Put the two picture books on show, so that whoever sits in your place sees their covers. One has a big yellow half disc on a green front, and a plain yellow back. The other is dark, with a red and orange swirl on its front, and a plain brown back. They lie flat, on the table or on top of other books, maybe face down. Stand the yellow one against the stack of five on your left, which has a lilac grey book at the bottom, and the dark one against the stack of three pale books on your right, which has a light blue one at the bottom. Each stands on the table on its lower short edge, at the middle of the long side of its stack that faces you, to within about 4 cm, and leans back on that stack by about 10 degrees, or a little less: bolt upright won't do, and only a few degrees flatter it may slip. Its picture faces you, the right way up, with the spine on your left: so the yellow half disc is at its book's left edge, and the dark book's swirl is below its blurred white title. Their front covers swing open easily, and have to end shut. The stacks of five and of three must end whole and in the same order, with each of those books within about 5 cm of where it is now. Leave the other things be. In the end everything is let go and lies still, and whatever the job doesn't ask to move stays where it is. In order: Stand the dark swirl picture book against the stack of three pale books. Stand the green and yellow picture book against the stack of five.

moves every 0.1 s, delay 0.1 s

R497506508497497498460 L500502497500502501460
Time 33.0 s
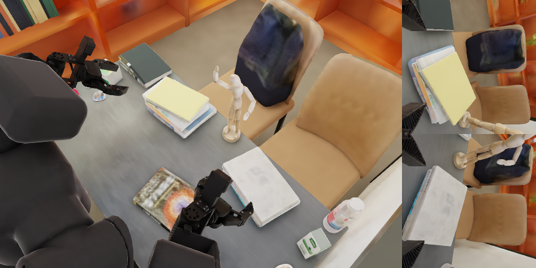C556 R525692334552559562577499436108e457675230 L434690438573557537544503410108e346680355

R493511516495493497460 L500504493499504502460
R488516525493489496460 L500508489498506503460
R488519528492488495460e542495504 L500509488498507504460
R489516525493490496460e539494505 L499508490499506504460
R489516524493490496460 L499508490499506503460
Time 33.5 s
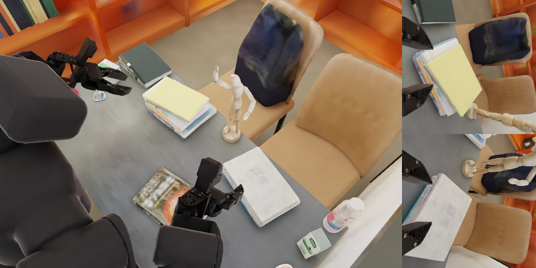C556 R521700344547563562585487449049e470675233 L434692434573561529535503406045e342678357

R488518528492488495460 L500509488498507504460
R490515524493490496466 L499508490498506504468e487491510
R490514525493489496478 L500507490498506503482e487491509
R490517527492488494492e534496525 L498508490499506504500
R491514523493490495500e530494522 L498507491499506503500
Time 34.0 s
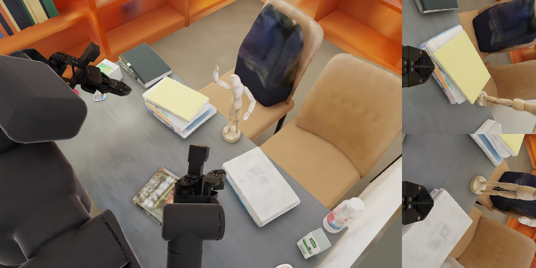C556 R516708355541567561591475467000e483675241 L434695429573566520525502403000e337675361

R491514524492489496500 L500508488498507503500
R490517527491487495500 L500510487498508505500
R493510521495491496500 L500507490499505503500
R492509519494490496500 L500507489499506503500
R490514522490486495500e531484533 L500509485498508504500
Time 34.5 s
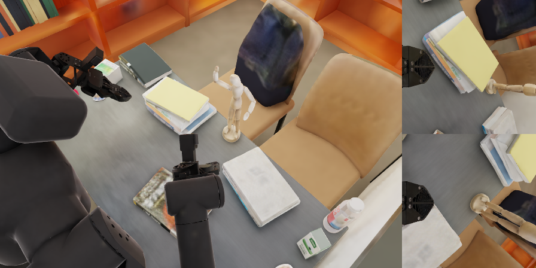C556 R511717367534573559593464490000e497671256 L434699423570571509512501401000e333671366

R491513524489484495500e535478537 L500510484498509505500
R497510521489484494500 L501511483497509505500
R498508517489484495500 L501510483497510505500
R495506516490484496500 L502510484498509505500
R499503512490484496500 L502509485499509505500
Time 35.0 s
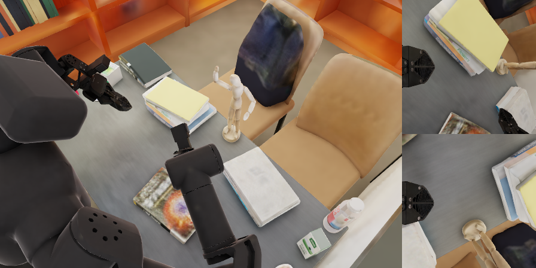C556 R506723376524582552589461522000e510661271 L434704416565576496497497400000e330667373

R499501508489483497500e527458528 L502509483498510505500
R503498505489484497500e526454525 L503509484498509505500
R507497501490484497500 L503508484498509504500
R506497499490484497500 L503508483498510504500
R506497495490484497500 L503509484498509505500
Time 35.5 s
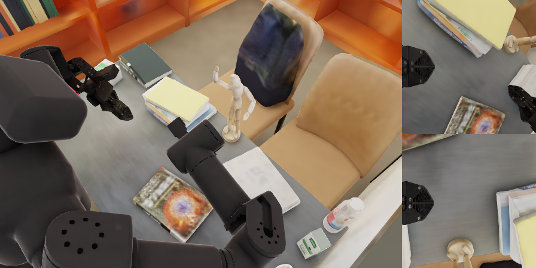C556 R504724378511591540577467555000e521642283 L435708407556581484481493402000e330663382

R505496494491483498500 L504509483498509505500
R506496491491483499500 L504509483498510505500
R508496487491483499500 L504509483498510505500
R509496485491483500500 L504509484498509505500
R509496482491484500500 L505509483498509504500
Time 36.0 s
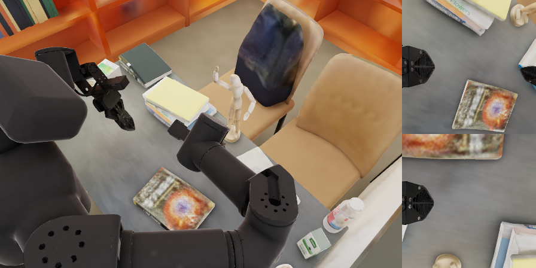C556 R504723373500597525554479581000e526624286 L437713399545585472466487407000e334660392

R510495480492484500500 L505509484498509504500
R509496478493483501500 L505509483498509505500
R510497476493483502500 L505509484498510505500
R509499475494483502500 L506509483498510504500
R508500475495483502500 L506509484498509504500
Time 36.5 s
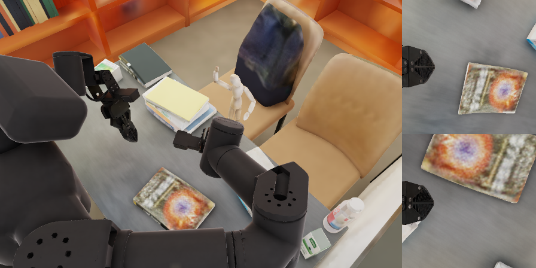C556 R506721362491599510525492597000e528614282 L439718389532587462452480415000e342659402

R506503473495482502500 L506510484498509505500
R506505473495482502500 L507510485499509505500
R504508472496483503500 L508510484499509504500
R504510472497483503500 L508510482498510504500
R503512471497482503500 L507511482498510505500
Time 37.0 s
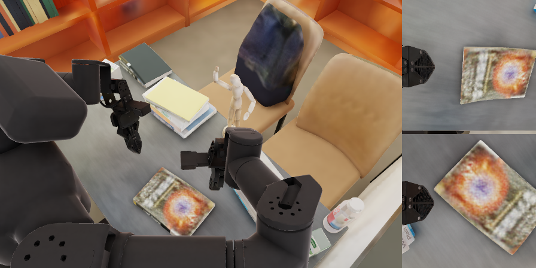C556 R507723349484599498490500600000e528612277 L442723381518587454441472424000e353660408

R502513471498482503500 L508511483498509504500
R502514472498484504500e500510493 L508510484499508504500
R501512476498487503500e500510494 L507508487499507503500
R500510482499490503500 L506506489499506502500
R499505490500494502500 L503504495500503502500
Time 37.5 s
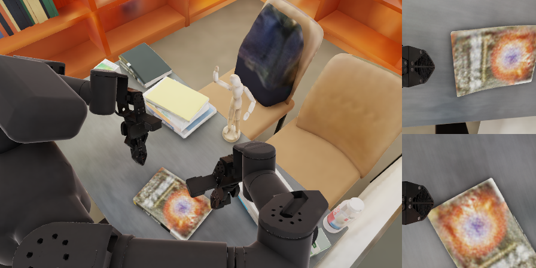C556 R508729336480598490461502592000e528614274 L445728373504587450433466435000e365662410

R501505491499495501500 L503503495499503501500
R500505490499494501500 L503504495499503501500
R500506491500495501500 L503504495500503501500
R499505492500496501500 L503502496500503501500
R499504493499496501500 L502502496
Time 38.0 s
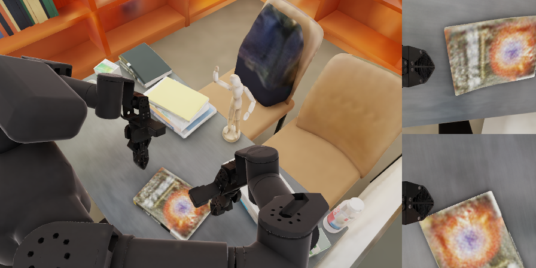C556 R508731332480597488452501588000e528616274 L446730370499586449430463439000e369663410

R500503494499496501500 L503502497500502501500
R500503494500496501500 L502502496
R499504494500497501500 L503502497500502501500
R499503495499498501500 L502502498
R500502497 L502501499
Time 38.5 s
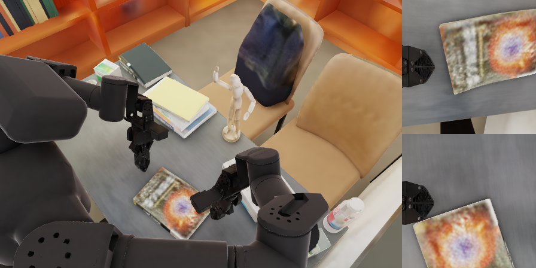C556 R508733328479597486446501584000e528616275 L447731368496586449429461441000e372664410

hold
hold
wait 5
R499502500 L501502500
R499505500 L501504499
R500506500 L501505499
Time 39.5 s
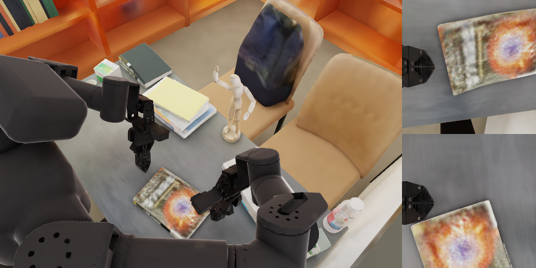C556 R507734328478597485446501584000e528617275 L447731368496586449429462441000e373664410

R500506500 L501505498
R500506500 L500506498
R500506500 L500506498
R501506500 L500506499
R501506500 L500506499
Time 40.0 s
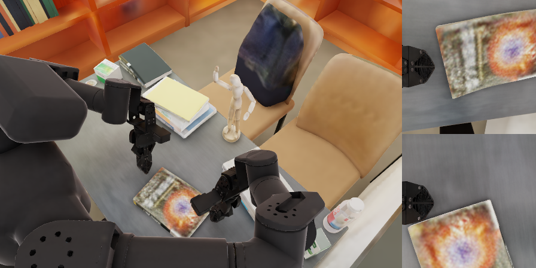C556 R507737328478597485446501584000e528618277 L448734368496586449429462441000e374665409

R500506500 L499507498
R500506500 L499507498
R500506500 L499506498
R500505500 L500505499
R500503500 L499505499
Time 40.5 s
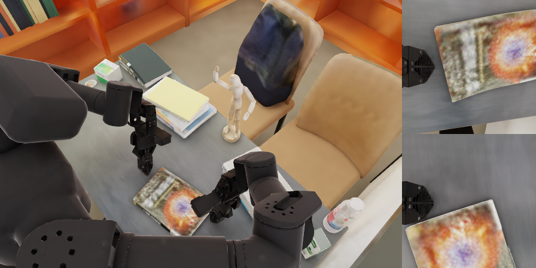C556 R507739328478597485446501584000e528620278 L449737368496586449429462441000e374666408

L499506499
L499507499
R501501500 L499507499
L499507499
R500501500 L499507499
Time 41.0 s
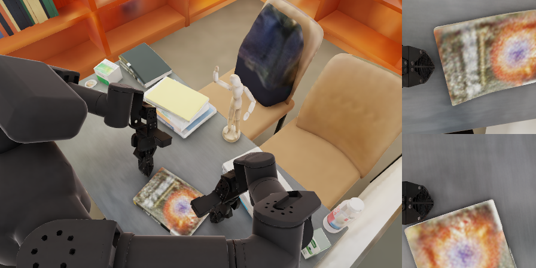C556 R507740328479597485446501584000e528620278 L449740368496586449429462441000e374667408

L498507499
L498505499
L500500500
L500500500500500500500
hold
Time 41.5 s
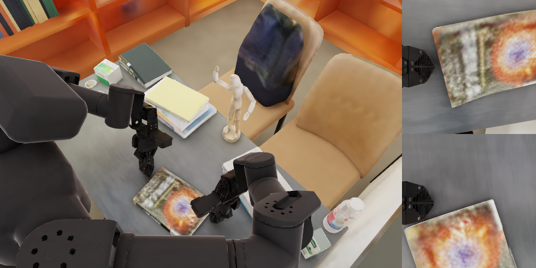C556 R507740328479597485446501584000e528620278 L449740367496586449428462441000e374667407

hold
hold
R499501501 L497500500
R498503502 L496499499500499501500
R498502502 L502499496
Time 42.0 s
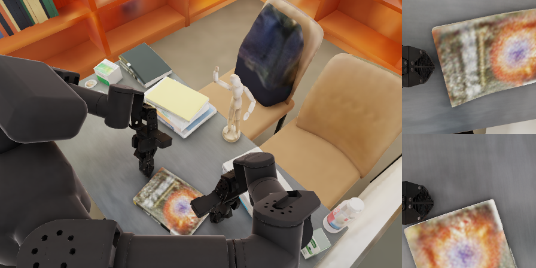C556 R507741328479597485446501584000e528620278 L449740367496586449428462441000e374667407

L508499493
L509499493
L507499495
L506499496
L507499495
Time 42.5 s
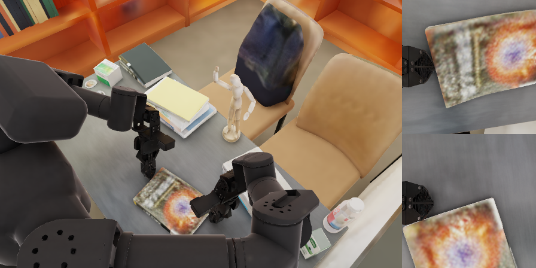C556 R507741329479597485446501584000e528621279 L452740365496586449429461441000e377668406

L506499495
L506499495
L506499494
L508499493
R498500501 L507499493
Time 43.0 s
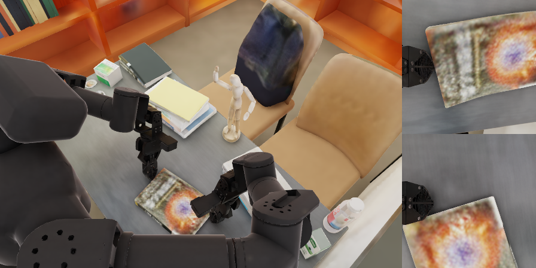C556 R508741328479597485446502584000e528621279 L453740364495586449430461440000e379669406

R497500501 L506499494
R496499502 L505499494
R495499502 L504499494
R495499502 L504499494
R496499502 L505499494
R496499502 L505499494
R495499502 L504499494
R495499502 L506493494
R495499502 L508488493
R495499502 L509476493499502498500
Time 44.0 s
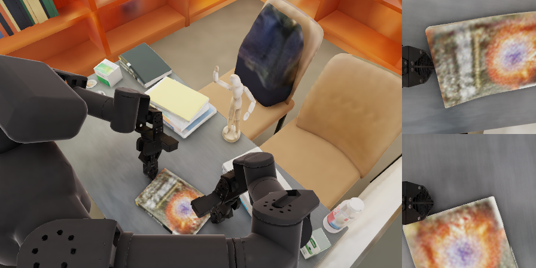C556 R508741328480597485446502584000e528621279 L453740364495586450431461440000e380668406

R495499502 L509467493499503497500
R495499502 L511461493499507495500
R494499503 L512459493499510493500
R493499503 L515457491499512492500
R493499504 L517457490500513492500
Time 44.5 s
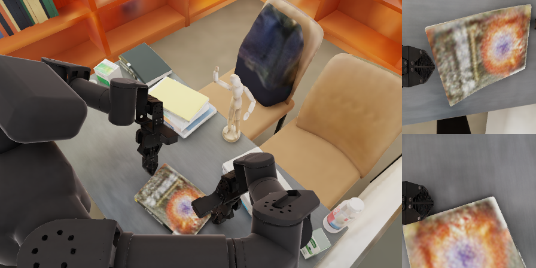C556 R509741328481597484446503584000e528621279 L456722362493586449423463448000e385663411

R492499504 L519458489500512493500
R491499504 L521460488500512493500
R491498505 L523463486500512493500
R490498505 L525465485500512493500e533477509
R490498505 L526469484500511494500e534475507
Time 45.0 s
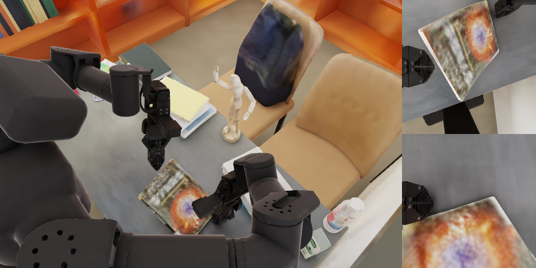C556 R509742327481597484446504584000e528621279 L463705357491586449412469464000e395657414

R490498505 L527473485501511494500
R490497505502500502500 L525479486500509495500
R490497505502500502500 L522484487500508496500
R490497505502499503500 L517489490500506497500e519484500
R490497505501499503500 L513493492500504498500e515483502
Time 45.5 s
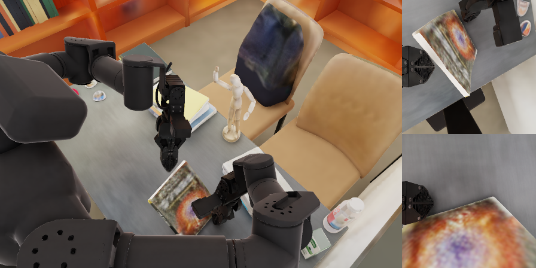C556 R509742327482597484446503584000e528621278 L475693349489586450405476480000e409648415

R491497504 L507498498
R491497505 L504501500
R492497504 L501502500
R492497504 L501502500
R492498504 L501502500
R492498504 L501502500
R492498504 L501502500
R492498504 L501502500
R492498504 L509497494500502498500
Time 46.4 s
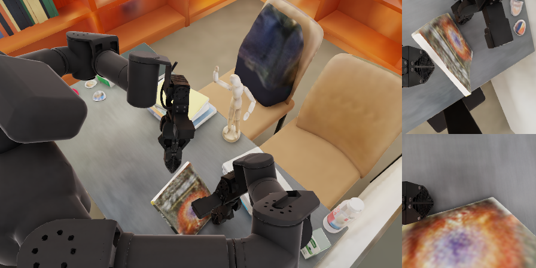C556 R509742328481597484446503584000e528621278 L477691348489586450404477483000e413644415

R492498504 L517492489500505497500
R492498504 L520492487500506497500
R492498504 L518494489500505497500
R499488498 L510498495501503499500e511487499
R505478492501499501500 L503502500e505487503
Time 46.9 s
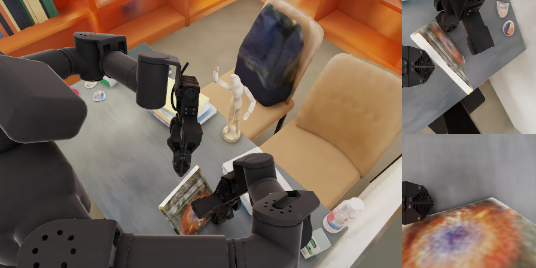C556 R508741327480597484446502584000e528620278 L484687343489586450402482491000e420642412

R510478482496494496500 L500503502
R511484473492488491500 L500503502
R506488471491486490500 L500503501
R504489471490486490500 L501503501
R504489471490486491500 L501503501e499494503
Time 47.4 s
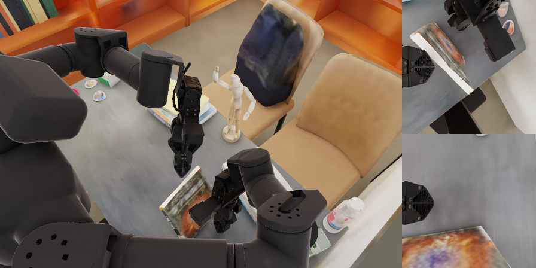C556 R512732315497595470432521571000e528613275 L484687343488586451402481492000e421639413

R503489473491486491500 L500503501e499493504
R502485473491486490500 L499504503
R498480473491485490500 L500503502
R495475477493486492500e500492492 L500503502
R492471480495487493500e500491489 L500503502
